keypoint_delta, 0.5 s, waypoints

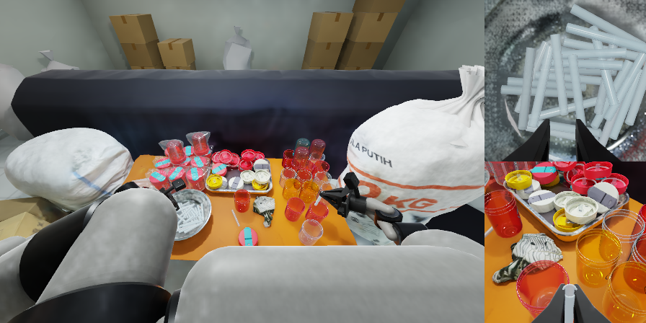R 299 520 353, -69 39 61, 67 5 74, 6. L -291 626 364, 28 93 24, 65 0 -76, 18. Base. Camera 721, -1 70 72, 100 1 0

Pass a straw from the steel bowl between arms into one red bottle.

R506501492508503509500500500 L496509498503499497497499504 B500500500
